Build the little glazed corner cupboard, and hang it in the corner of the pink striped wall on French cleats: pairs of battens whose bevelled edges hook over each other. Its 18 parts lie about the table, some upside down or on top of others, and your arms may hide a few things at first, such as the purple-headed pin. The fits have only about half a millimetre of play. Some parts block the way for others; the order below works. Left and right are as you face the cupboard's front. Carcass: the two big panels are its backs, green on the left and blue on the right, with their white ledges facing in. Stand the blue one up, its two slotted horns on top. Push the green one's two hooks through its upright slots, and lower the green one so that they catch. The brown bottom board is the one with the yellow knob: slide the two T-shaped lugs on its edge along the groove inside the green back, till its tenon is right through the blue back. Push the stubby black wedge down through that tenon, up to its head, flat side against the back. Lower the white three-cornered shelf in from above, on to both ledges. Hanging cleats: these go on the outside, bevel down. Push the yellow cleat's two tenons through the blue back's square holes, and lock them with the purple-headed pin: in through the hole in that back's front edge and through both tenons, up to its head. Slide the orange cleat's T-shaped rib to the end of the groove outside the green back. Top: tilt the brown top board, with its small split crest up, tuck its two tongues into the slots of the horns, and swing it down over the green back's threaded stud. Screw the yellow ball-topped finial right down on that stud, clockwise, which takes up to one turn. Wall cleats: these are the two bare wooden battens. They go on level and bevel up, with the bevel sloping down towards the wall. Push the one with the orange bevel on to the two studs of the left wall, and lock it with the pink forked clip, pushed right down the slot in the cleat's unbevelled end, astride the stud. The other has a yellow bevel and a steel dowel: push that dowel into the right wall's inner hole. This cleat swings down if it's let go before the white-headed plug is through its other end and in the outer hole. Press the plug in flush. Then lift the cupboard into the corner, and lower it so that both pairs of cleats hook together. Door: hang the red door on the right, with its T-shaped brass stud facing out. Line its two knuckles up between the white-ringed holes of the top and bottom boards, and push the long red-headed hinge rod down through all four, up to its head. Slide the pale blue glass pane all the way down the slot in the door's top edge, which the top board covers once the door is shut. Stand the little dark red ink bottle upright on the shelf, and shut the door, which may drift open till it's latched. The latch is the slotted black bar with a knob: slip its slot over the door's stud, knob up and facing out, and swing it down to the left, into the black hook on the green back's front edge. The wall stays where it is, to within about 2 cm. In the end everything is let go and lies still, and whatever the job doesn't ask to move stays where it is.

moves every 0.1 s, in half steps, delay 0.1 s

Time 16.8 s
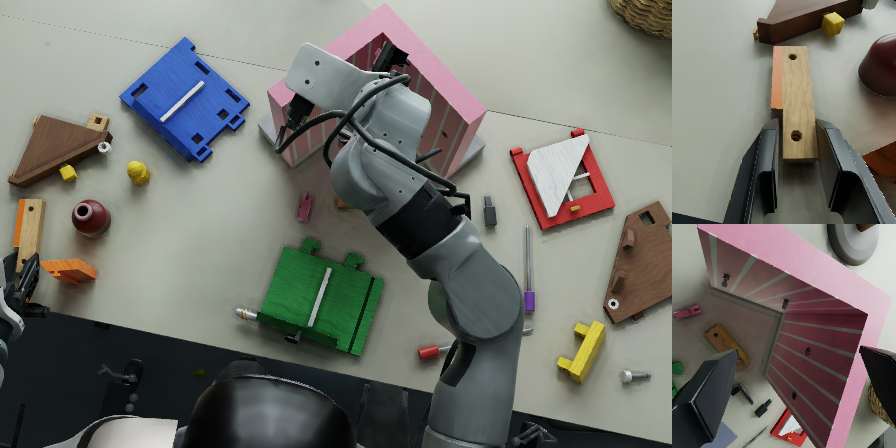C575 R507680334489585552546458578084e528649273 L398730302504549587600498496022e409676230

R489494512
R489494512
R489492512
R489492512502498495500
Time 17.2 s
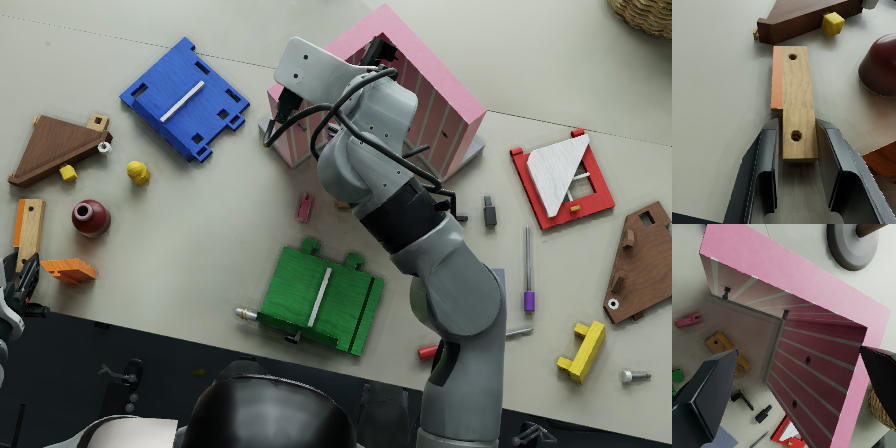C575 R504681336489585552546458578084e524649273 L398730302504549587600498496022e409676230

R496492508
R502492506
R503494503
R503492503505500496500
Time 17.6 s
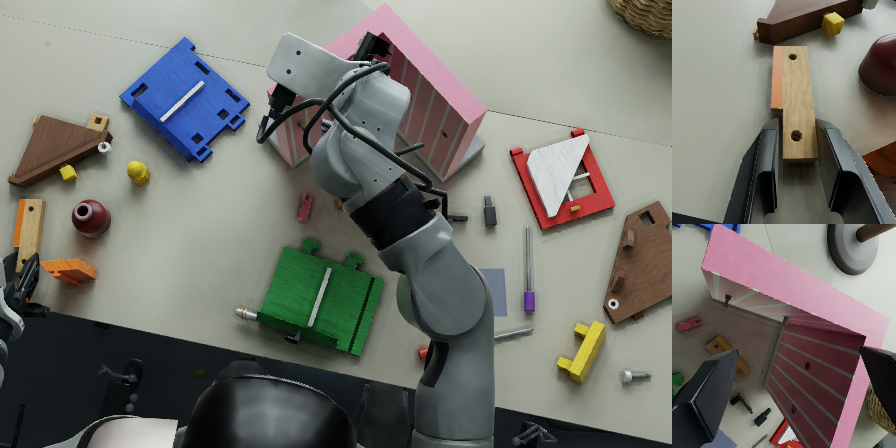C575 R503680337489585552546458579084e522649273 L398730302504549587600498496022e409676230

R501492502505500496500
R501494502
hold
hold
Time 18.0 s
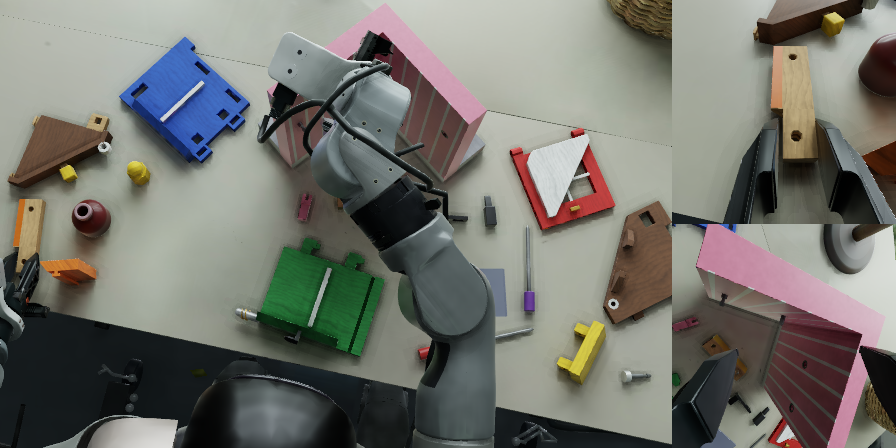C575 R504680337490584553546457578084e522648273 L398730302504549587600498496022e409676230

hold
hold
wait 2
L500488500
L500476500
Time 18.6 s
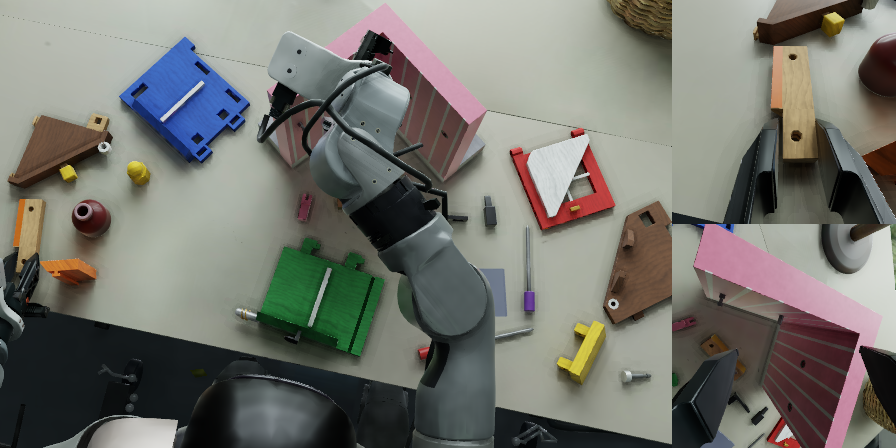C575 R504680337490584553546456577084e522648273 L398730301504550587600499496022e408674229

L502442487
L503412480
L518382485509498495490
L529364503513500493490
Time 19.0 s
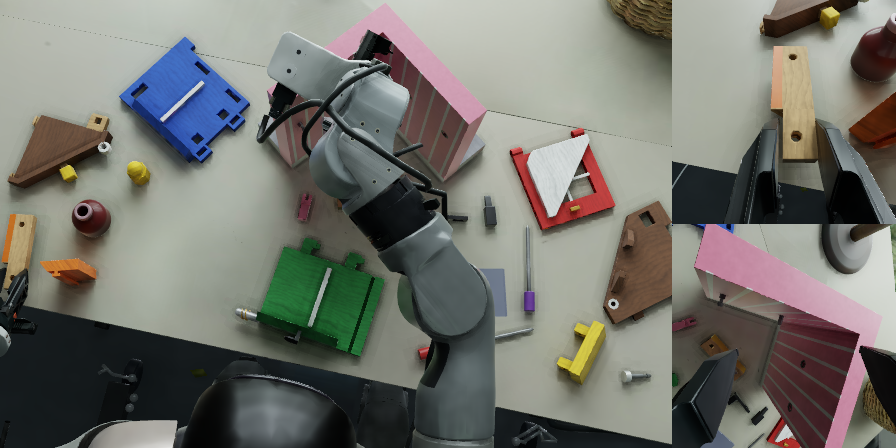C575 R504680337490584553546456577084e522648273 L397724294503556583600500496022e408665227

L541358537514502493490
L545360562514502493490
L535402556513502493490
L515446531509500497490
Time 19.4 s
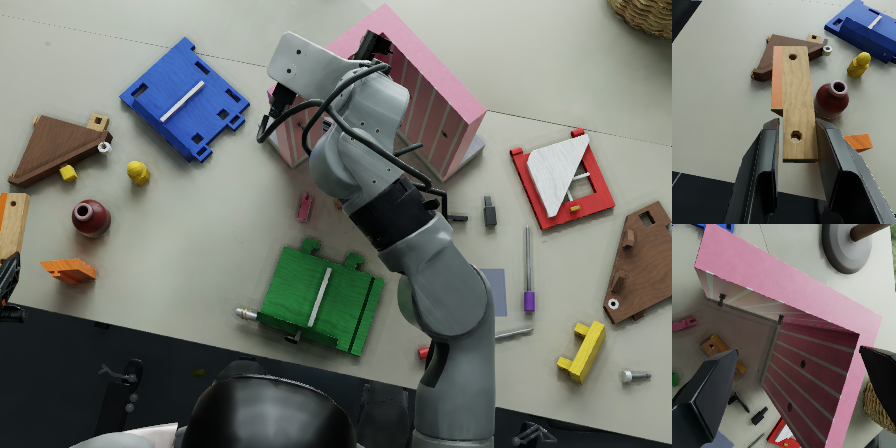C575 R504680337490584553546456577084e522648273 L405702299507553584600496495022e410650224

L498476511506498500490
L493486505
L492488503e500506489
L492490501e500506489
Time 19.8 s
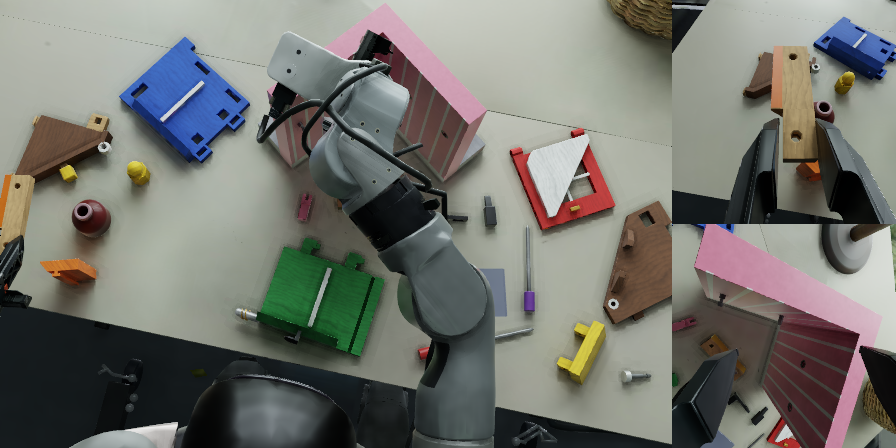C575 R504680337490584553546456577084e522648273 L406701300507552585600496494022e411649224

L494494500
hold
hold
L503498501e499504498
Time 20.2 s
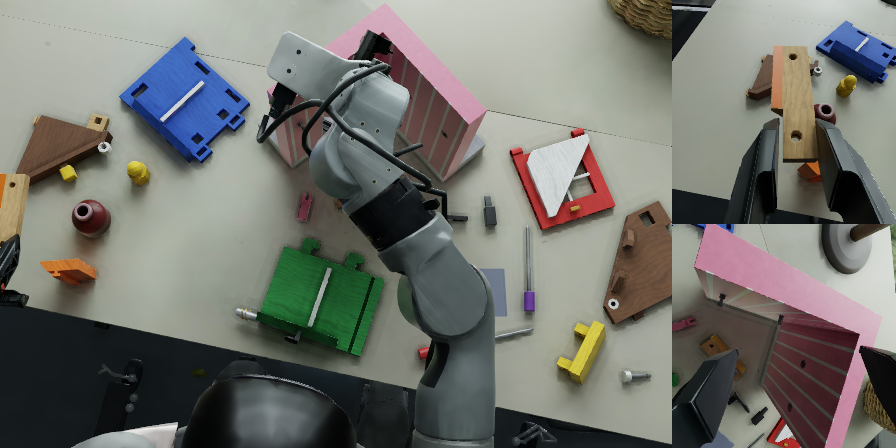C575 R504680337490584553546456577084e522648273 L405700300506551586600495496022e411649223

L512502504502506499490e497508499
L528506507503514501490e496514499
L545514507503524501490e494522502
L562518508501530504490e492528503
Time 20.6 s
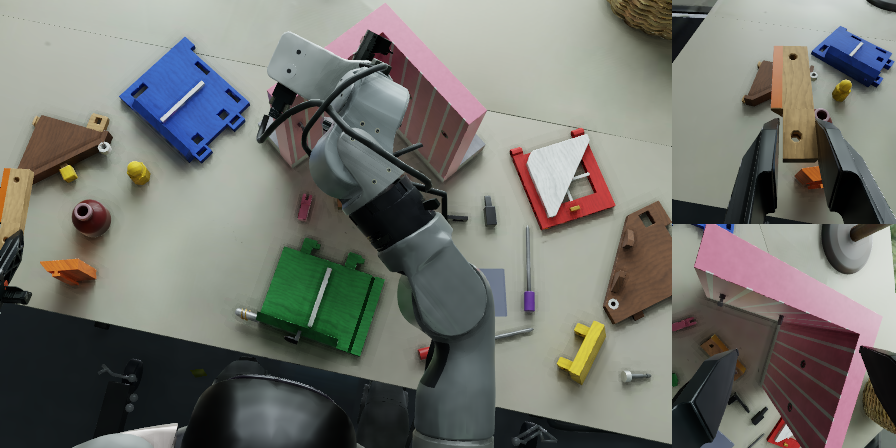C575 R504680337491584553546456577084e522648273 L408699302510549587599496490022e410652223

L577522509502538506490e491534505
L590522509503544509490e491538510
L598524508507550513490e490542514
L608522506508556516490e490544520
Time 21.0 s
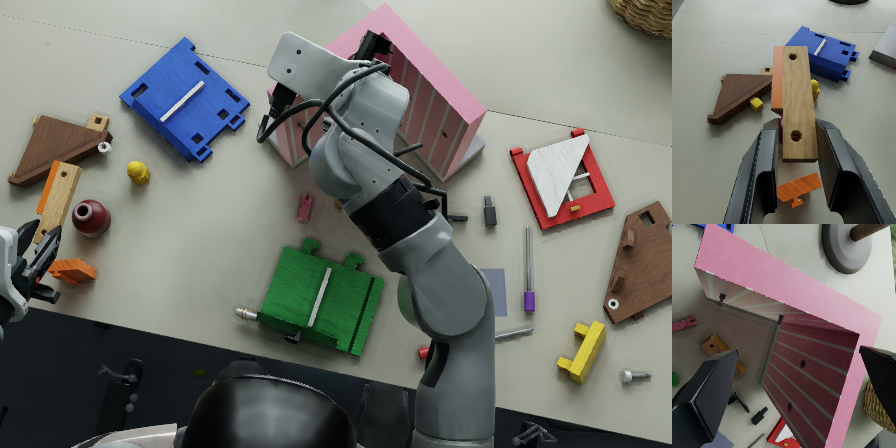C575 R504680337491584553546456577084e522648273 L419701304525546585596501471022e409657224

L614518504511560519490e490546525
L615516502513562525490e492546531
L614514500519562529490e494546536
L612510499523562534490e496542542
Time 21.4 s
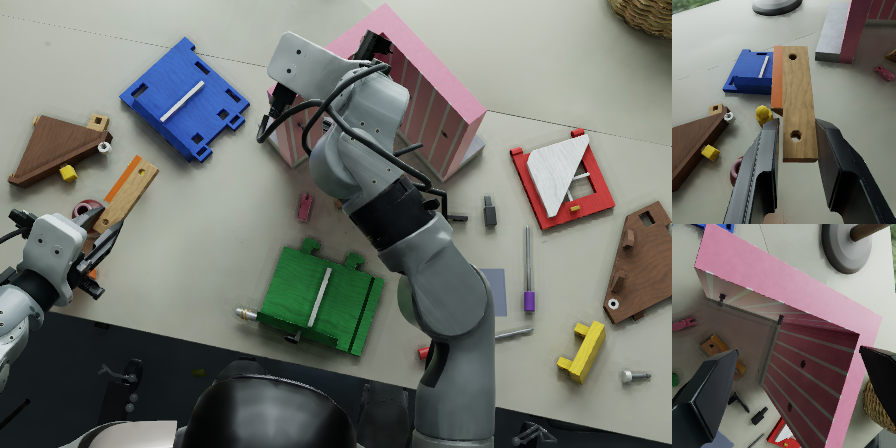C575 R504680337491584553546456577084e522648273 L438702307548542577580515442022e408665228

L608506498527560539490e499538545
L601502498531558544490e501534551
L591498500536556547490e502528552
L582492503541552549490e504522554
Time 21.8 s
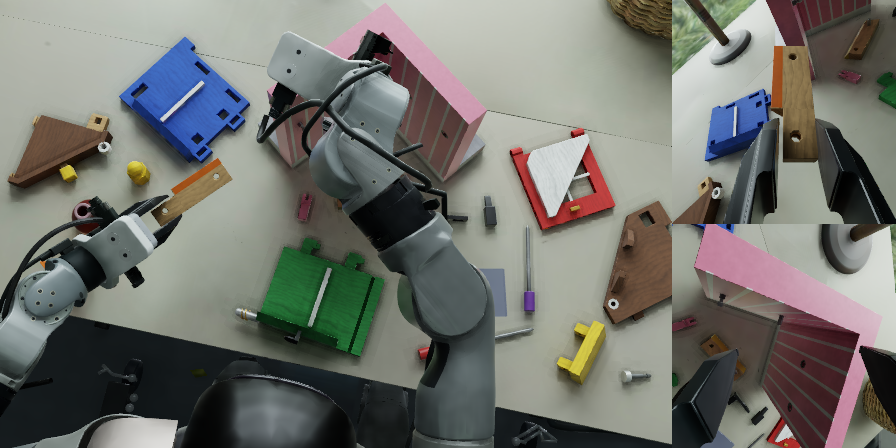C575 R504680337491584553546456577084e522648273 L457700309565540564545547424022e407673237

L574488506543546549490e506516553
L567482508547540549490e508510552
L556478510546534547490e509504550
L549472512548528545490e508500548
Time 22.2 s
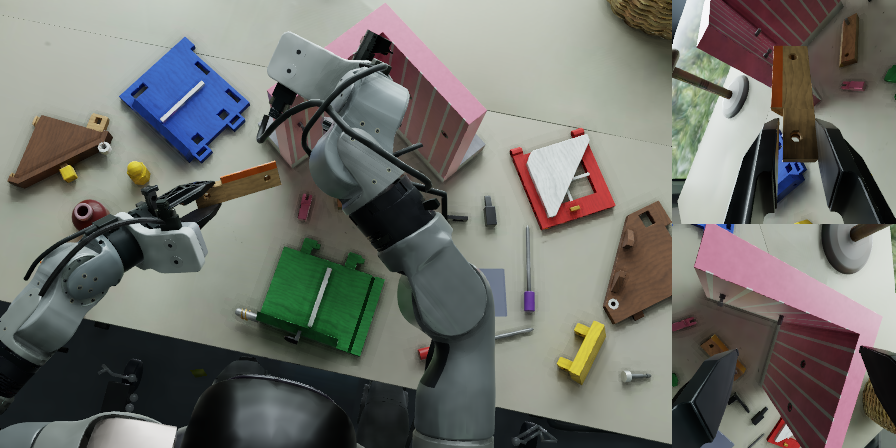C575 R504680337491584553546456577084e522648273 L468696311570541559515572433022e408676245

L541468513547524543490e509496543
L536466513546518539490e510494539
L530464513544514533490e508492533
L526466512539512526490e508490529
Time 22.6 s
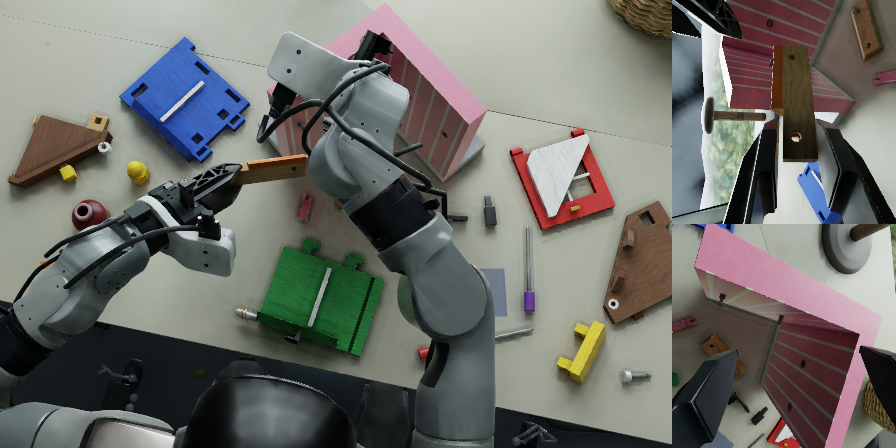C575 R504680337491584553546456577084e522648273 L476688314568539562487590458022e410676253

L519470510533510522490e506490523
L515474505526506519490e504490518
L511482502517504513490e502492512
L506488500509502507490e503494508
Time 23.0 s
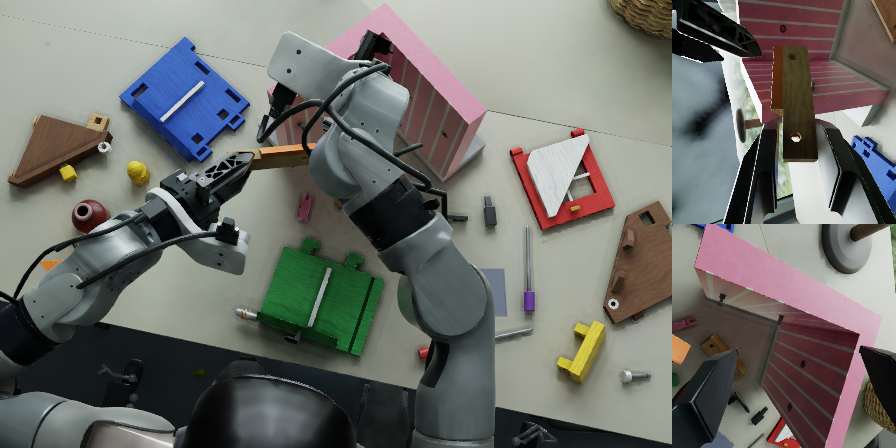C575 R504680337491584553546456577084e522648273 L478684315568536564477593472022e411675256

L503494501506502504490
L502494499
L503492501
L503492501
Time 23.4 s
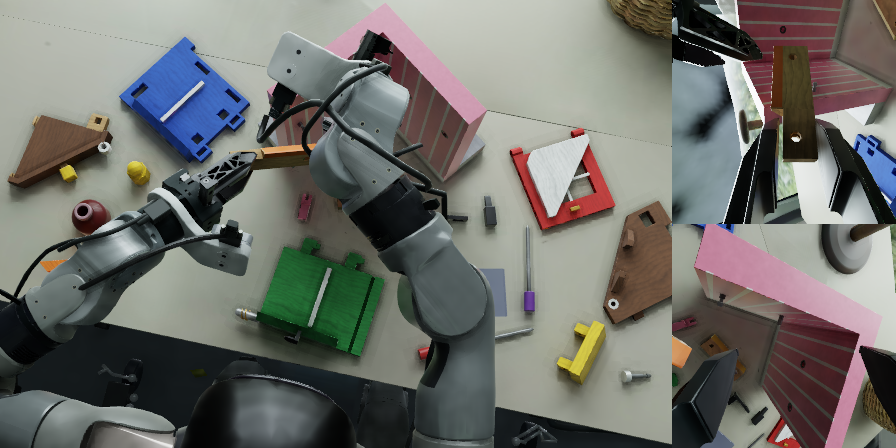C575 R504680337491584553546456577084e522648273 L478684316567536565475593473022e411675257

L503492501
hold
L524512513504496499490
L544528527507490495490
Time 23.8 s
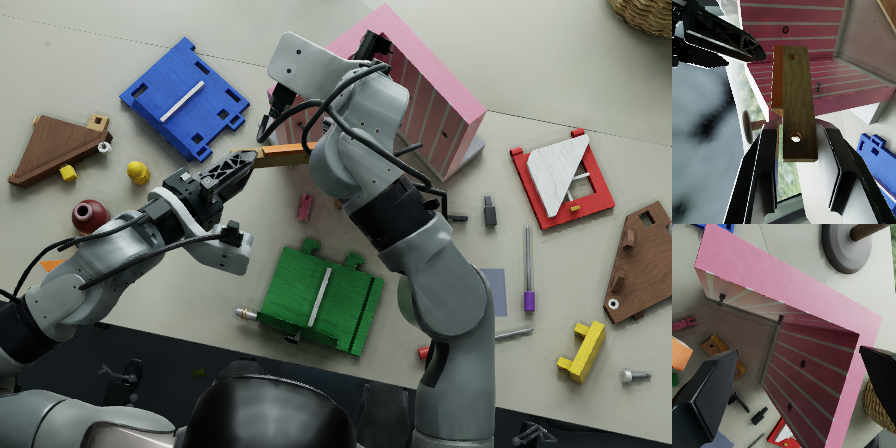C575 R504680337491584553546456577084e522648273 L480683316568535565475594476022e413677259

L547538530505488496490
L544552529507482495490
L544550535513474493490
L546544535518470490490
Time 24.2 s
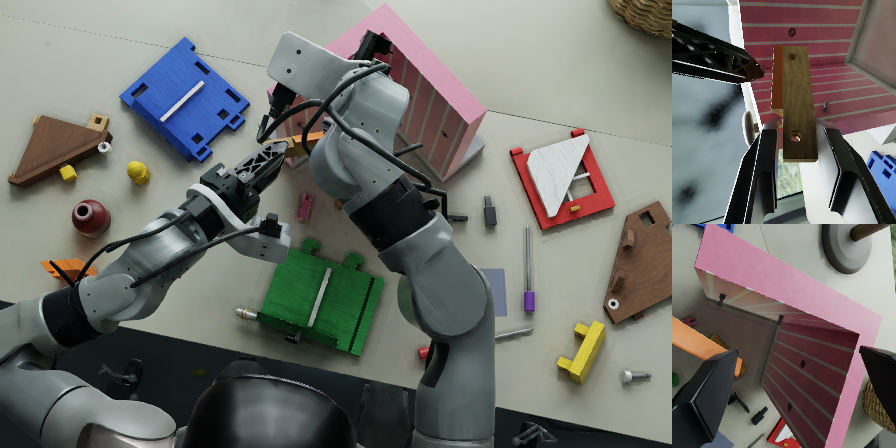C575 R504680337491584553546456577084e522648273 L488688321564528571481596479022e419684265

L539538533520468491490
L533530527522468490490
L530522525522468490490
L518510515517480494490
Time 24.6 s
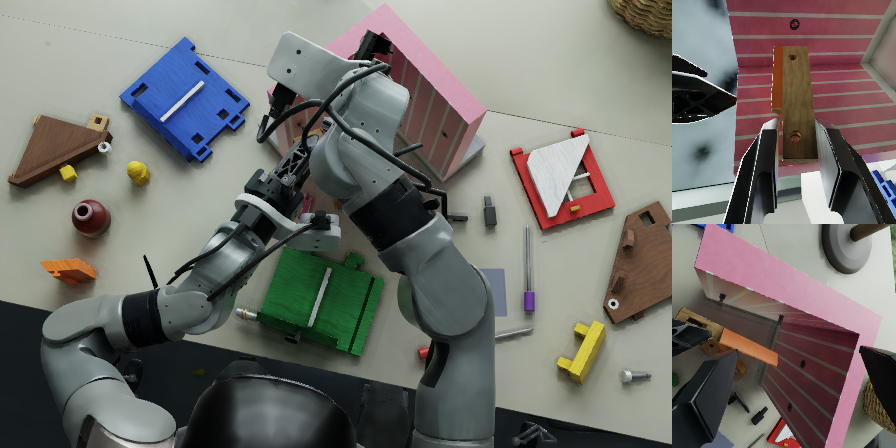C575 R504680337491584553546456577084e522648273 L497696327550515585494599487022e433696269

L515508514518480496490
L517506511517482494490
L520506510514482493490
L506504506511490496490
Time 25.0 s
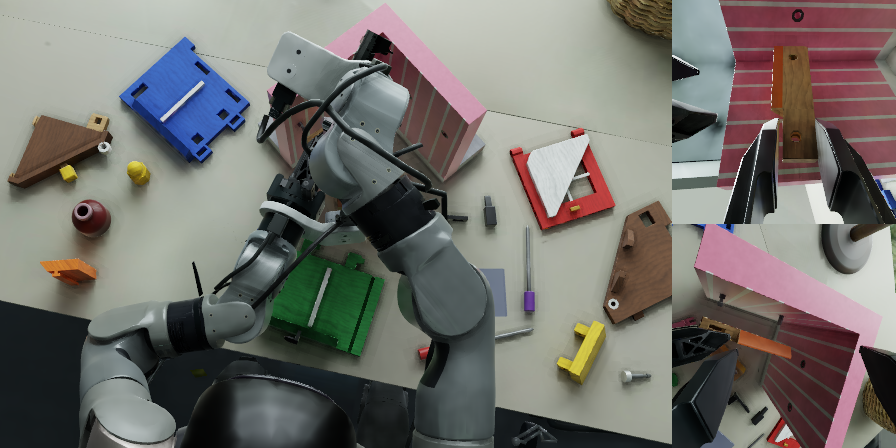C575 R504680337491584553546456577084e522648273 L499698329539506592498600494022e441701268

L499506504508494497490
L498506501506498498490
L496510501
L498508501
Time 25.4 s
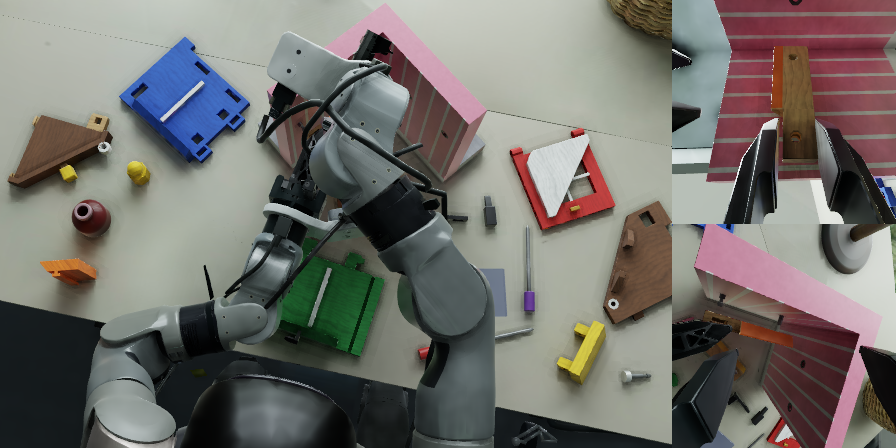C575 R504680337491584554546456577084e522648273 L497700331535503593498600498022e443703267

L500508500501500496490
L502504499
L503500497
L507496495
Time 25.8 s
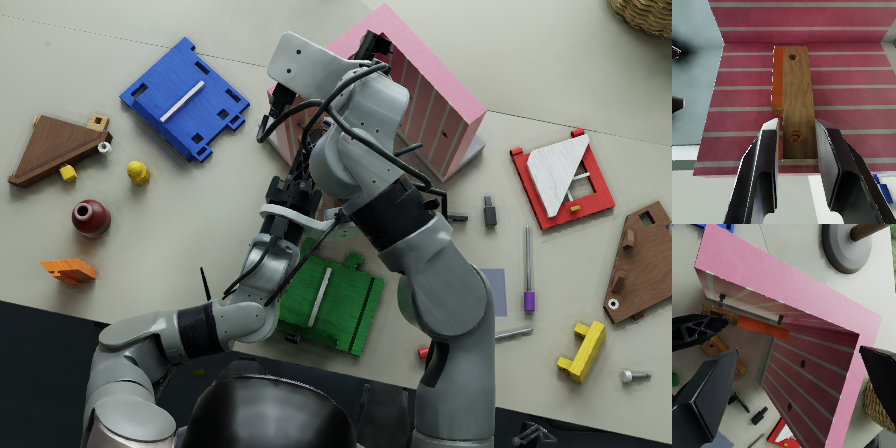C575 R504680337491584554546456577084e522648273 L496702331534502594499600498022e443703266

L509496495
L509496495
L509496495
L507496495
L505498496
